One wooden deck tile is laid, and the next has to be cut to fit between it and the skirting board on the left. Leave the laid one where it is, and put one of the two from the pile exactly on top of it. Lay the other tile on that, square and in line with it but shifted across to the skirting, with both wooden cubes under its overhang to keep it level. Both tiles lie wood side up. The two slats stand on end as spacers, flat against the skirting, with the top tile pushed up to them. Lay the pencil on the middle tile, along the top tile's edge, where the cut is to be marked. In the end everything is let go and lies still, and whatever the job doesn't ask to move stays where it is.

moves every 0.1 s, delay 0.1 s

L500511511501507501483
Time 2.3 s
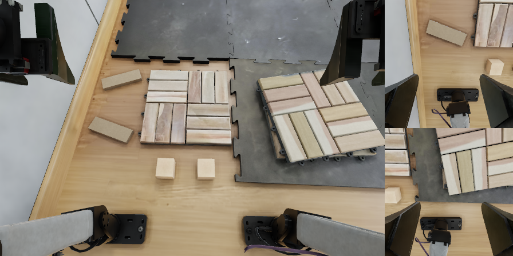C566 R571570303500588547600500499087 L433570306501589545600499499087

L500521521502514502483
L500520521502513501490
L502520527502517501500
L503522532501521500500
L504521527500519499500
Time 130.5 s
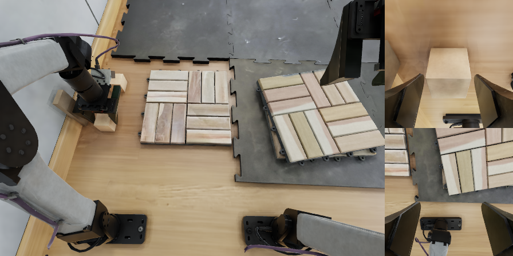C566 R572571303501589546600500497087 L428637316500600501600500495071

R526518512500516504500 L513458498506503499500
R526517515499516505500 L524456492510505498500
R527518515498516506500 L530458489511506497500
R529523516496517506500 L537461486512508496500
R528523515496518506500 L539466486512508495500
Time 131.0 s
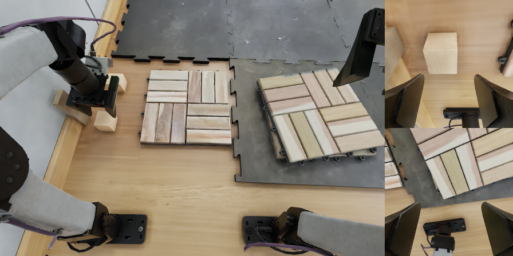C566 R584577305507590542597504477087 L432624316499599512600502490071

R525521514496517506500 L537471487511507494500
R529522514496519506500 L536467490514507494500
R532522514496521505500 L535464492515507494500
R529517513497519503500 L530468494514506494500
R532516514498520502500 L530465495515506494500
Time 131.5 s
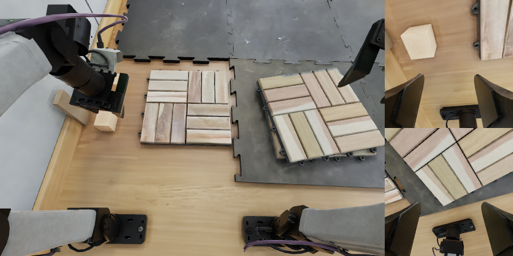C566 R594587308507594533590508456087 L444612312503596526598503479071

R535515515498521501500 L531465494515506494500
R533513513498519500500 L528469495513505494500
R535517513497521500500 L520478497509503495500
R536519512497522500500 L512488499505500495500
R533515511498520499500 L509494500503500496500
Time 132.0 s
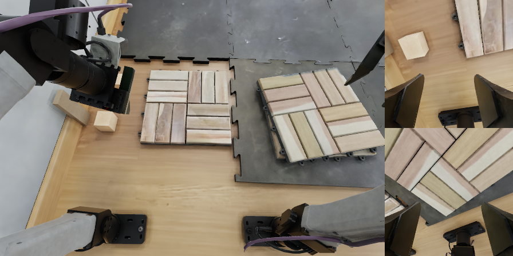C566 R605594312510596526578509438087 L451602310508592539596504472071

R536518511498521499500 L509494500503500496500
R537519512497523499500 L509494500503500496500
R534516511498520498500 L508494500503500496500
R536520510497522498500 L507494500503500496500
R537521509497523498500 L505495500503500497500
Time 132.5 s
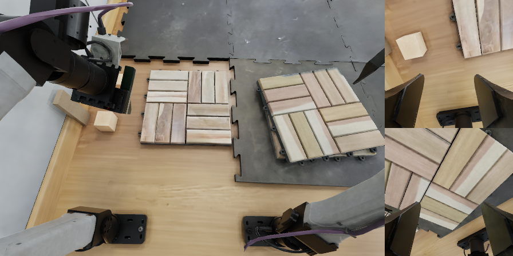C566 R617602316514597520561507421087 L452602310509591540596502473071

R534517509498521498500 L504497501
R536520508497522497500 L502499502
R537522508497523497500 L501500503
R533519508497521497500 L500500502
R533522505497520498500
